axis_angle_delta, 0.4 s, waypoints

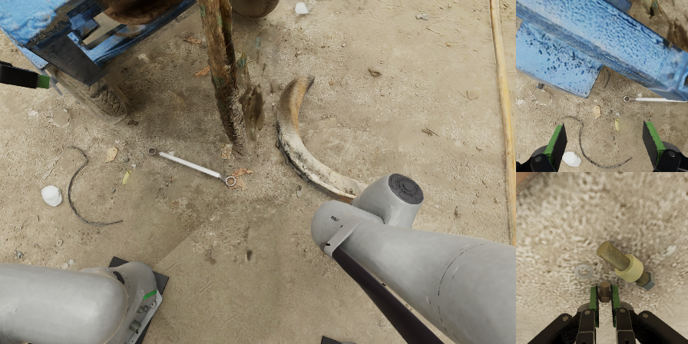R 304 -175 17, -22 11 -97, -52 -85 2, 17. L 348 521 391, 48 0 -88, 2 -100 1, 88. Camera 164 -6 838, 31 10 -95, 33 -95 0

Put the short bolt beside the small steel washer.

right position: 0.0 0.4 0.1; rotation: 0.68 -0.42 0.60 0.9; gripper: 0.0
left gripper: 8.8
